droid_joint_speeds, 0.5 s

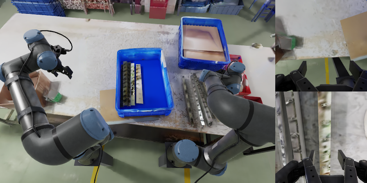R joints -111 -104 -111 -55 90 -25, 435 -619 98, 0 0 -100, 6 -100 0, 51. L joints -54 -77 -100 -93 90 44, 398 430 346, 0 0 -100, -17 -99 0, 87. Camera -125 -50 1085, 50 2 -87, 2 -100 -1

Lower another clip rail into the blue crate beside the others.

[0.00, -0.15, -0.09, 0.25, 0.00, 0.00, 0.42, 0.00, 0.00, 0.00, 0.00, 0.00, 0.00, 0.00]
